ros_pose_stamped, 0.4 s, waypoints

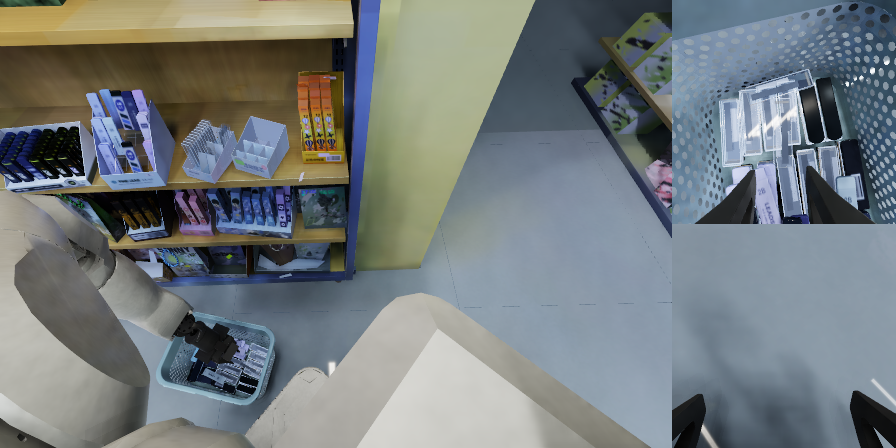R 473 -328 52, 77 -6 -63, 3 -99 13, 89. L 57 442 134, 14 -51 -85, -97 -26 0, 30. Base. Head 40 58. Camera 106 86 1156, 41 35 -84, 65 -76 0
right_pose: {position: {x: 0.4733, y: -0.3275, z: 0.0517}, orientation: {x: 0.902, y: 0.043, z: 0.427, w: 0.052}}
right_gripper: {position: 0.0889}
left_pose: {position: {x: 0.0572, y: 0.4417, z: 0.1344}, orientation: {x: 0.762, y: -0.585, z: 0.219, w: 0.169}}
left_gripper: {position: 0.0303}
base: {forward: 0.0000, left: 0.0000, turn_left: 0.000}
head: {pan: 0.703, tilt: 1.016}

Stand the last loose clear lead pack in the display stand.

right_pose: {position: {x: 0.4733, y: -0.3276, z: 0.0520}, orientation: {x: 0.901, y: 0.042, z: 0.428, w: 0.053}}
left_pose: {position: {x: 0.0592, y: 0.4427, z: 0.1228}, orientation: {x: 0.765, y: -0.578, z: 0.226, w: 0.170}}
left_gripper: {position: 0.0309}
